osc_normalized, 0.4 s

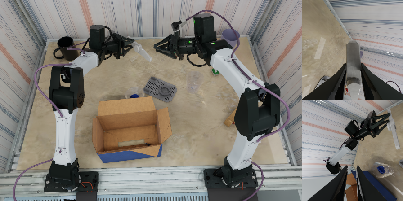R 417 -34 299, 22 93 -29, 23 -34 -91, 19. L 597 79 137, 50 -80 -33, 27 -22 94, 29. Camera -169 -2 936, 50 0 -87, -2 -100 -1

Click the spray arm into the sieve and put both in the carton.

[0.044, -0.062, -0.256, 0.136, 0.129, 0.009, 0.56, -0.169, -0.117, 0.005, -0.116, -0.068, -0.266, 0.69]
